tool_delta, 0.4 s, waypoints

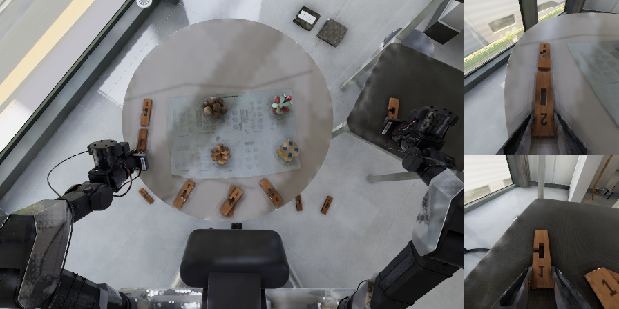R 489 691 211, 21 75 63, 96 -4 -27, 25. L -312 715 118, 5 83 55, 100 -3 -4, 25. Camera 1161, -2 99 15, 100 2 0

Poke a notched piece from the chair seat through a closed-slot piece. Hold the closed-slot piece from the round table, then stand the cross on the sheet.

R510465445503520473475 L521526461495482476475
